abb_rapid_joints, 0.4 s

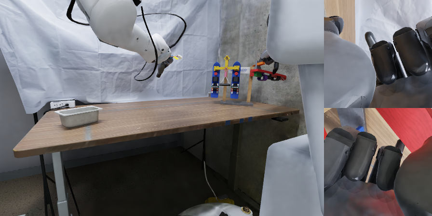R joints -117 -59 67 -121 -18 29 46, 345 -426 231, -7 -24 -97, -99 -11 10, 49, tips -75 -136 221, -75 -198 222, -31 -144 124, -10 -148 122, 4 -150 111. L joints 52 66 32 -130 90 13 -8, 549 158 230, 79 20 -58, 58 -53 61, 35, tips -53 139 227, -51 184 228, -23 143 133, -3 147 129, 11 154 117. Camera -321 512 228, 90 -39 -20, -40 -92 0
T_ROB_R: MoveAbsJ [-117.3,-59.3,66.8,-120.7,-17.8,28.6,46.3], vmax, fine, tool0;
T_ROB_R: g_MoveTo 49.3;
T_ROB_R: Set_thumb [-74.8,-136.5,220.7];
T_ROB_R: Set_index [-74.6,-198.4,221.8];
T_ROB_R: Set_middle [-31.3,-143.7,124.0];
T_ROB_R: Set_ring [-9.9,-147.9,121.7];
T_ROB_R: Set_little [4.3,-149.8,110.6];
T_ROB_L: MoveAbsJ [51.9,66.1,31.8,-129.6,90.0,12.7,-8.5], vmax, fine, tool0;
T_ROB_L: g_MoveTo 35.4;
T_ROB_L: Set_thumb [-53.3,138.6,226.7];
T_ROB_L: Set_index [-50.9,183.9,227.5];
T_ROB_L: Set_middle [-22.6,143.0,132.9];
T_ROB_L: Set_ring [-3.5,146.8,129.0];
T_ROB_L: Set_little [10.7,154.1,117.2];

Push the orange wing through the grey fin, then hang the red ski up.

T_ROB_R: MoveAbsJ [-113.0,-56.2,65.6,-125.3,-34.9,35.7,38.9], vmax, fine, tool0;
T_ROB_R: g_MoveTo 3.9;
T_ROB_R: Set_thumb [-75.0,-136.0,220.8];
T_ROB_R: Set_index [-74.3,-197.8,221.7];
T_ROB_L: g_MoveTo 37.9;
T_ROB_L: Set_thumb [-53.1,139.0,226.6];
T_ROB_L: Set_index [-50.6,183.3,227.4];
T_ROB_L: Set_middle [-22.7,143.0,132.8];
